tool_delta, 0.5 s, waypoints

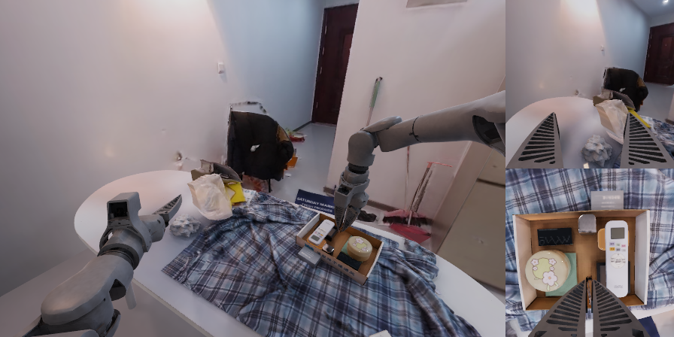R 325 538 572, 0 100 2, -71 -1 70, 8. L -280 350 481, -15 17 97, 99 0 16, 119. Base. Camera 605, 0 46 89, 100 1 0

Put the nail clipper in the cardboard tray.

R494490541502501496494 L500500500500500500500 B500500500
